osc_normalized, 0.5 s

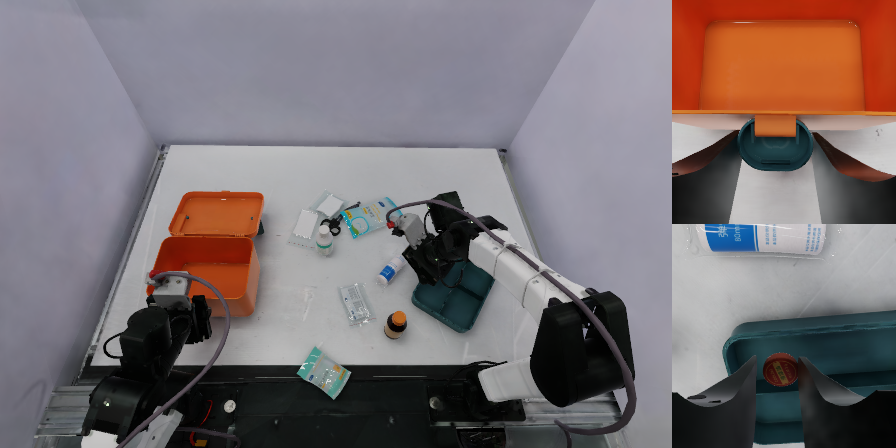R 272 -224 76, 24 26 -93, 76 -65 1, 26. L 177 295 108, 88 -1 -48, -1 -100 -1, 49. Camera -96 9 839, 56 -2 -83, -2 -100 2

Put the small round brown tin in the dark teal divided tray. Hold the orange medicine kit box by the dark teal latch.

[0.106, -0.447, -0.014, -0.001, -0.003, 0.038, 1.00, 0.009, -0.221, 0.001, 0.014, -0.100, -0.045, 0.88]
